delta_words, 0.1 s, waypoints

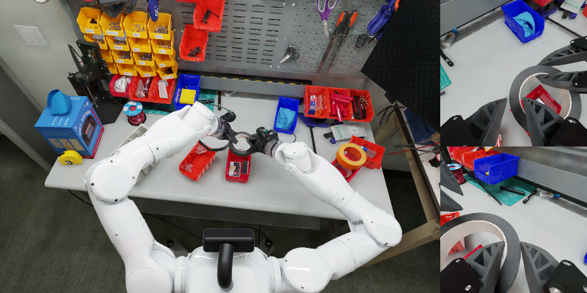R 137 919 653, -44 56 70, 83 -3 55, 18. L 58 887 644, 41 81 43, 69 4 -72, 19. Camera 1089, 1 84 55, 100 -1 0

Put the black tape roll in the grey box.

R right 0 cw 1 close 18 L right 8 up 1 cw 1 open 1
